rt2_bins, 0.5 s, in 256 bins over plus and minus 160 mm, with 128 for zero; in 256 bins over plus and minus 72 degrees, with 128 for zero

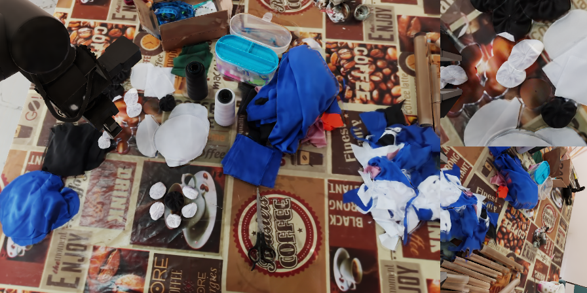R 252 -436 216, 73 31 -61, 38 -93 -1, 107. L 452 235 35, 1 0 -100, -64 -77 0, 33. Camera 153 3 711, 35 -1 -94, -1 -100 0

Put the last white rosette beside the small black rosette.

0 128 128 128 128 128 128 0 128 128 113 128 128 128 176
